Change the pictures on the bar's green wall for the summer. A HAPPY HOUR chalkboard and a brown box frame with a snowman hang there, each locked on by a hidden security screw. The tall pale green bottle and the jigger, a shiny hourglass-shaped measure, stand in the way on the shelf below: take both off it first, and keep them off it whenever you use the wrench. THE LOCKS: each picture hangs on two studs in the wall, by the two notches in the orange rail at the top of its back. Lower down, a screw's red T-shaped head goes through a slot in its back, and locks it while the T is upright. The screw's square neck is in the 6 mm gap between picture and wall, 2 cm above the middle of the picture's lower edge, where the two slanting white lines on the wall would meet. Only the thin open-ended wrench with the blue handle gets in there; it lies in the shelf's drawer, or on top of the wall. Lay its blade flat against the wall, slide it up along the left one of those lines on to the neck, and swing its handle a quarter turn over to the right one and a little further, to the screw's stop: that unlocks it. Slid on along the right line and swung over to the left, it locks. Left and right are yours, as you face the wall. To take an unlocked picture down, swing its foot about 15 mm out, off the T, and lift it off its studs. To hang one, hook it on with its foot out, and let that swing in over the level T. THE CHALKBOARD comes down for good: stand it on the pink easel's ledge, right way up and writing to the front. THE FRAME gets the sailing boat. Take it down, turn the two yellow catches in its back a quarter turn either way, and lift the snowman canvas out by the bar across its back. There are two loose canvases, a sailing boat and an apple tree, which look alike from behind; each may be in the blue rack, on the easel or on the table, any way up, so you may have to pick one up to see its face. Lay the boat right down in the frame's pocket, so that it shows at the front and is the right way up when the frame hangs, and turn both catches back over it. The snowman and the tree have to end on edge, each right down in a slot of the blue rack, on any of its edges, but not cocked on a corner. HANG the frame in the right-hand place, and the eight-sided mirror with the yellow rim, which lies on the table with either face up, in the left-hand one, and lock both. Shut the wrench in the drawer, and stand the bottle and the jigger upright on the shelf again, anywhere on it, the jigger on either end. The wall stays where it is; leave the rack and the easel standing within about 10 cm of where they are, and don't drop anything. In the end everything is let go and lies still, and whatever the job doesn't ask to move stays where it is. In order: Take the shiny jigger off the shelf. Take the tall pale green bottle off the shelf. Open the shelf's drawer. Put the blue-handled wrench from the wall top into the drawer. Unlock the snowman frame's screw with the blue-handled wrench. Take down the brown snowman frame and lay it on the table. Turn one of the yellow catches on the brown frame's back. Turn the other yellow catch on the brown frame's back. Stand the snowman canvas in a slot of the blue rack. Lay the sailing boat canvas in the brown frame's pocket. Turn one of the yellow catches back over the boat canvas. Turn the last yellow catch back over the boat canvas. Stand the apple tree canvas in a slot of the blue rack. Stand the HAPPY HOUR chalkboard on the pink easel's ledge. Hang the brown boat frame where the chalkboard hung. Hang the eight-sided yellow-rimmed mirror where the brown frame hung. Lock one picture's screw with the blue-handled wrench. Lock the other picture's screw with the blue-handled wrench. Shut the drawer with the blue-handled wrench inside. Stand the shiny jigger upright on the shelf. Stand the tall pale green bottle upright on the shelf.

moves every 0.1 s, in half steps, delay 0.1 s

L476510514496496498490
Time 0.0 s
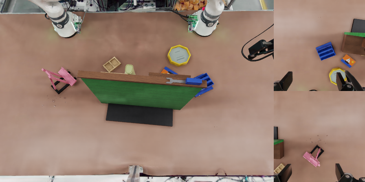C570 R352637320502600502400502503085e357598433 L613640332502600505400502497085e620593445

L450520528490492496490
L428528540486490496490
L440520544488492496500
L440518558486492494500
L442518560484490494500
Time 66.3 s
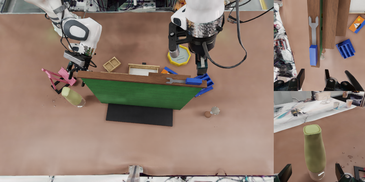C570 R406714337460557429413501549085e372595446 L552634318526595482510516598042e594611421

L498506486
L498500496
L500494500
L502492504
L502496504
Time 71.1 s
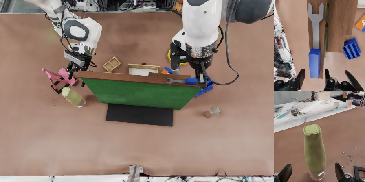C570 R406714337460557429413501549085e372595446 L557649313528594481509517598042e600606424

hold
L500500498500500500460
L500500498500500500460
L500500498500500500460
L500500498500500500476
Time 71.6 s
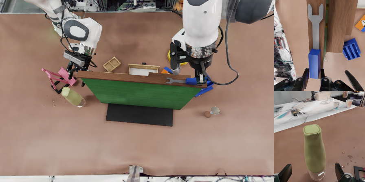C570 R406714337460557429413501549085e372595446 L557649313528594481509517598022e600606424

L500500498500500500481
L500500498500500500481
L500500498500500500481
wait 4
L500474506
L500446514
L502430536
L504422558
L504444552
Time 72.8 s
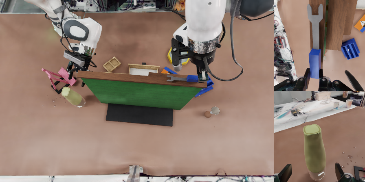C570 R406714337460557429413501549085e372595446 L557642316527594481508518598019e600606425

L504466540
L504486524
L504502516
L504506514
L502504512
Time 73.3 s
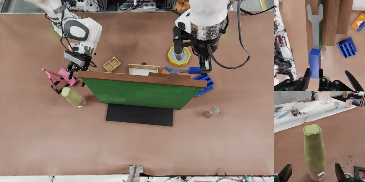C570 R406714337460557429413501549085e372595446 L557638319527594481508518598019e601604428

L502498508
L504494506
L506492502
L506494500
L504498500
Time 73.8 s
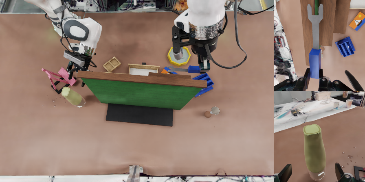C570 R406714337460557429413501549085e372595446 L557638321528594481509517598019e601604428

hold
hold
hold
hold
hold
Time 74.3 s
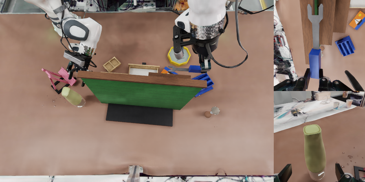C570 R406714337460557429413501549085e372595446 L558638321528594481509517598019e601603429

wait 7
L480514530498478502490
L464530564500454504490
L453540590500438506490
L453544602502434504490
L461540600502436502490
L469536594502438502490
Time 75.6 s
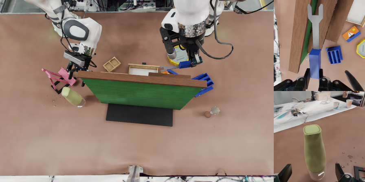C570 R406714337460557429413501549085e372595446 L549644332528595489480517597019e599603431

L471534590500438502490
L473532590500438502490
L469536596500436500490
L465538602502432500490
L461544608502426502490
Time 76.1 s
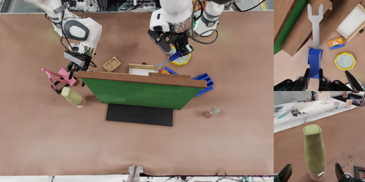C570 R406714337460557429413501549085e372595446 L540651348526596501444514581019e599601435

L457548612502422502490
L457550604500422502490
L455554596498422502490
L451562588498418504490
L447570584498414504490
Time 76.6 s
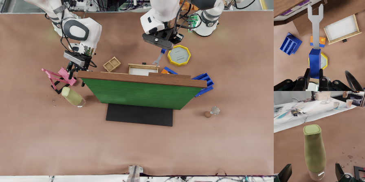C570 R406714337460557429413501549085e372595446 L530661368519597515411510545019e600598440

L440590574498404504490
L434604566500398506490
L432620546500394506490
L432626530500394506490
L434630512500396504490
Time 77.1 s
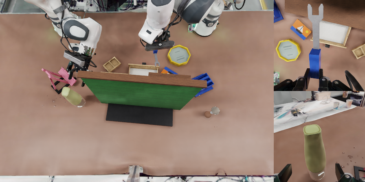C570 R406714337460557429413501549085e372595446 L515679379501597523402505483019e602596444

L434630500502398506490
L432630490502402506490
L426632484502404506490
L420638480504406506490
L414640483504406508490
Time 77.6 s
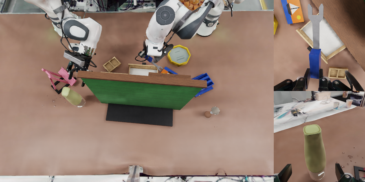C570 R406714337460557429413501549085e372595446 L503706376481597515439500421019e599598442

L412644483506408508490
L412644483506410508490
L430628488506434506490
L444612494504456504490
L462594498504478502490
